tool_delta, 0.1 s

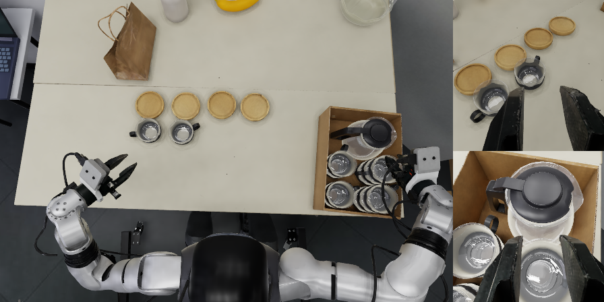R 412 721 110, -10 70 71, 99 2 13, 26. L -247 683 97, 60 43 67, 75 -1 -66, 26. Camera 896, -1 98 18, 100 1 0

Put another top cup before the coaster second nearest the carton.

R494518491496498502502 L500500500500500500501
